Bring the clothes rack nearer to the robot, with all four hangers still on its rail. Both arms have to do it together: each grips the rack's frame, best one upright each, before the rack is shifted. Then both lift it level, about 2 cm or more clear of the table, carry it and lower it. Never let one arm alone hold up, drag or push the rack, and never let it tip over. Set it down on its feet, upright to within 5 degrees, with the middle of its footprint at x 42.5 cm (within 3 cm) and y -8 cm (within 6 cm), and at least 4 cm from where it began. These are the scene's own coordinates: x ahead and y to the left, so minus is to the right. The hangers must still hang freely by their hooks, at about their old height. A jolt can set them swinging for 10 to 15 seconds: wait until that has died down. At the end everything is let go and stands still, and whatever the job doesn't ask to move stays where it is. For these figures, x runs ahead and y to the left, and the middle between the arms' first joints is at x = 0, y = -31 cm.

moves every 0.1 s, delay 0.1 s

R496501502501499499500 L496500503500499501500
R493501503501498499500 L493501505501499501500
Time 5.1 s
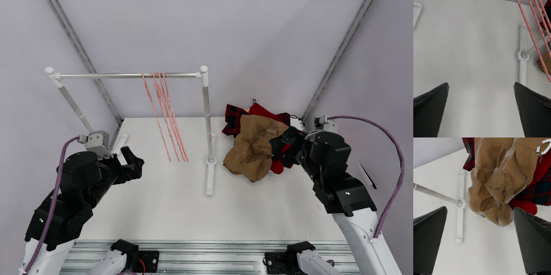C552 R564629348491533594592539495085 L437630329504541591597478506085

R477504510504493496500 L477503516503496504500
R463507517508489493500 L462505527505493507500
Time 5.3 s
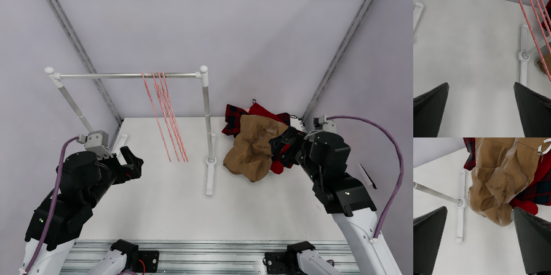C552 R563630348490533594592539496085 L436631329502541591597479508085

R448509524511484490500 L450506538508491510500
R443506529515483488500 L447503545511493512500
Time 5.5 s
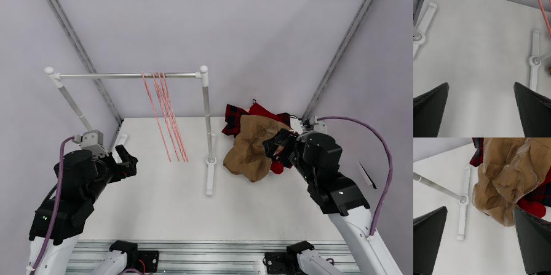C552 R556632349483532593593536504085 L428633332493541591597481516085

R442501532518483488500 L446501550513495513500
R441498533520483489500 L444497552515495514500
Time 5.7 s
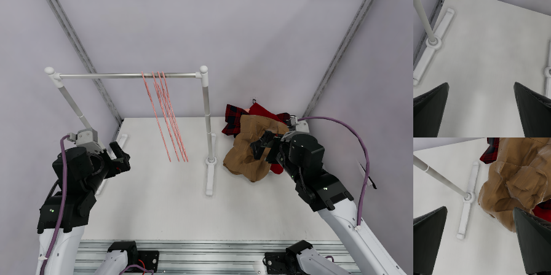C552 R546636352474530592594531516085 L418637337484540590596486523085

R441496533521483489500 L444493554516495515500
R440489532523482490500 L443489554517494516500
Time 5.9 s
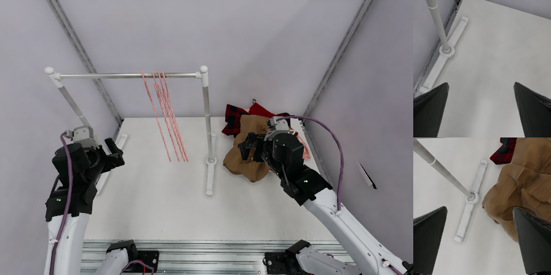C552 R536640356467529590593523527085 L409640344477537590595490528085

R438489532523481491500 L442487554517493516500
R437490531521480491500 L441483553518492517500
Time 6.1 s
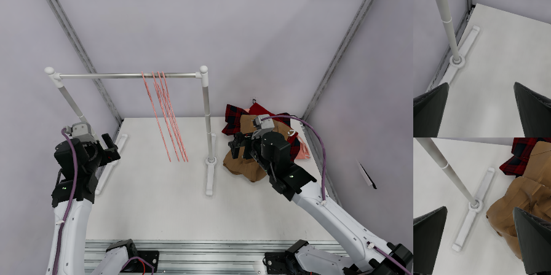C552 R527642361461524589592516536085 L400643352471533590594495532085

R443486528520481492500 L447479548518493516500
R449478525519482494500 L454479542516493515500
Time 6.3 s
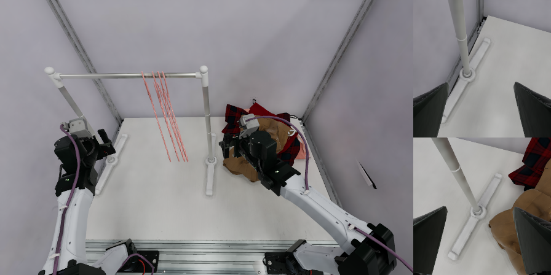C552 R518646365454523586589508545085 L391644360465527590593499536085

R464469518518486498500 L468478528513495512500
R475467511515490501500 L478477518511496510500
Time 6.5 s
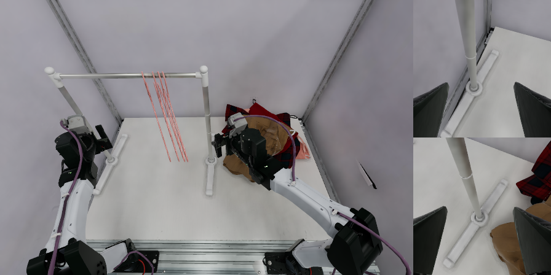C552 R511647369448521583585502553085 L385645366462522590592502539085

R485471505512494502500 L487476508510498507500
R490475502509496502500 L490477504508498506500
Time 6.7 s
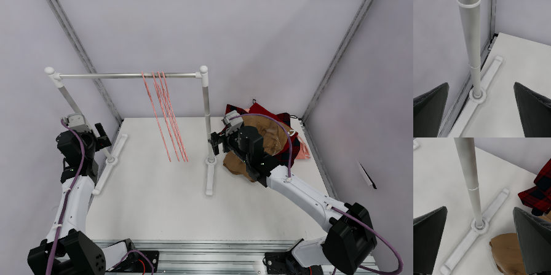C552 R509645371445518582583499556085 L383644368460519590592503540085

R492479501507497502500 L492481502506499505500
R493482501506497502500 L493485501505499504500
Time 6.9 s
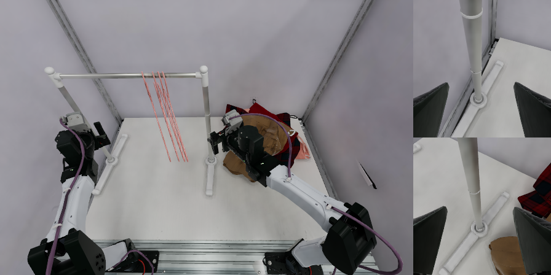C552 R508644371444516581582498557085 L382643369460516590591504540085

R494483502505498503500 L494486501504499503500
R494483502505498503500 L494487501504499503500
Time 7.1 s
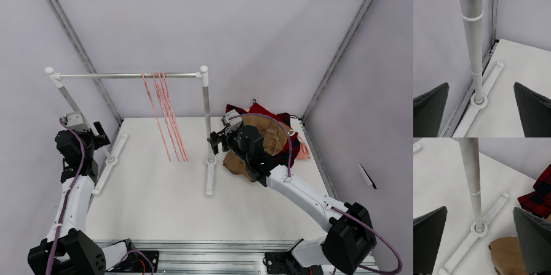C552 R508644371444516581582497557085 L382642369459515590591504540085

R494483502505498503500 L494488501504499503500
R494483502505498503500 L494488501504499503500
R494483502505498503500 L494487501504499503500
R494483502505498503500 L494488501504499503500
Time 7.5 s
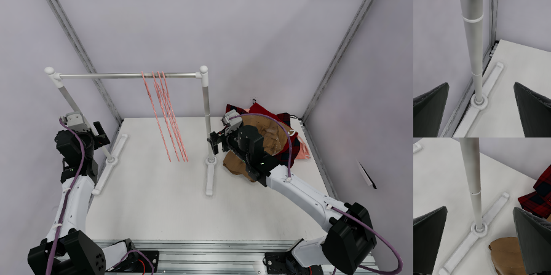C552 R508644371444516581582497557085 L382642369459515590591504541085

R494483502505498503500 L494488501504499503500
R495484502505498503500 L494488500504499503500
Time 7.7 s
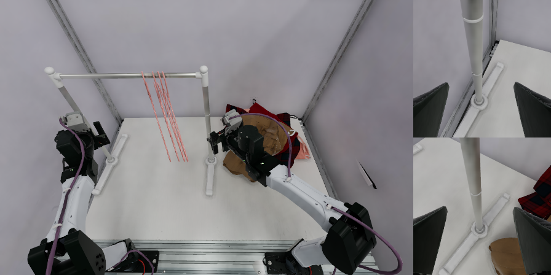C552 R507643371443515581582497558085 L382642369459515590591504541085

R497489501504499502500 L494489500503499503500
R498495500 L494489500503499503500
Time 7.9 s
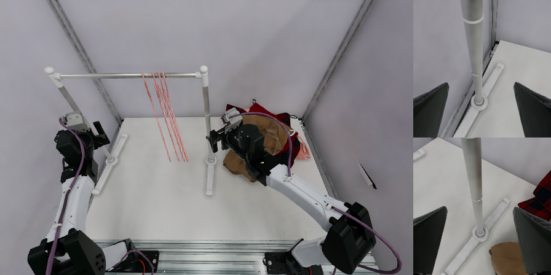C552 R507640371442512581581497558085 L382642369459514590591504541085

L495490500503499502500
L495490500503499502500
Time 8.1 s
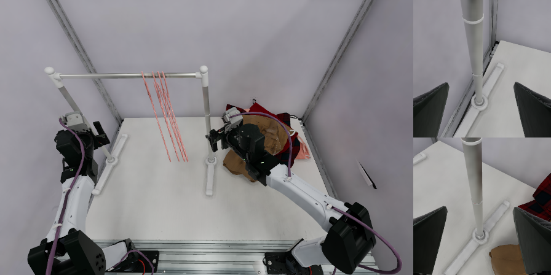C552 R506640371442511581581497558085 L382642369459514590591504541085

L495490500503499502500
L495490500503499502500
